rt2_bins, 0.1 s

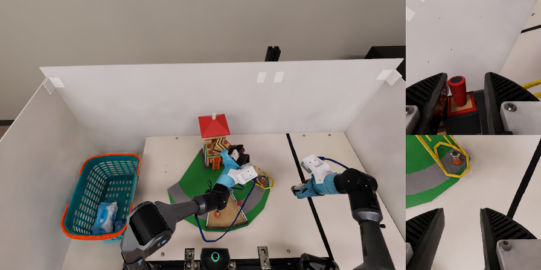R 249 -285 181, 38 18 -91, 42 -91 0, 40. L 388 -88 206, 86 -50 -13, -40 -49 -78, 39. Camera -80 70 905, 63 0 -78, -2 -100 -1

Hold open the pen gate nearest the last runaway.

0 128 128 128 128 128 128 144 126 129 131 127 138 120 144
